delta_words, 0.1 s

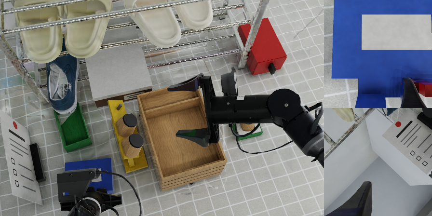R 37 696 334, -91 38 15, 18 71 -68, 99. L -175 931 207, -7 89 46, 99 2 11, 23. Camera 997, 0 90 44, 100 0 0

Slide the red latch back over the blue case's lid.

R right 0 open 1 L left 12 down 1 near 4 tipright 1 close 1
